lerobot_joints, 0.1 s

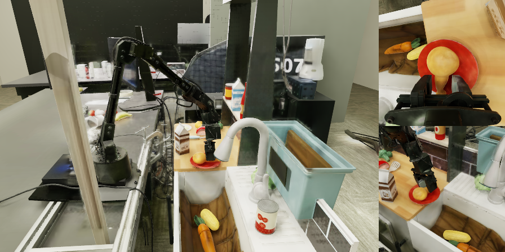R joints 24 16 26 -22 55 44, 285 72 167, 6 -32 -95, 12 94 -31, 31. Camera 189 -618 543, 4 93 -37, 100 -5 -2
{"j1.pos": 23.8, "j2.pos": 16.3, "j3.pos": 25.9, "j4.pos": -22.1, "j5.pos": 54.6, "j6.pos": 44.3, "grip.pos": 63}

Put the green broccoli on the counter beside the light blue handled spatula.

{"j1.pos": 25.8, "j2.pos": 12.8, "j3.pos": 23.4, "j4.pos": -20.4, "j5.pos": 60.6, "j6.pos": 43.4, "grip.pos": 65}
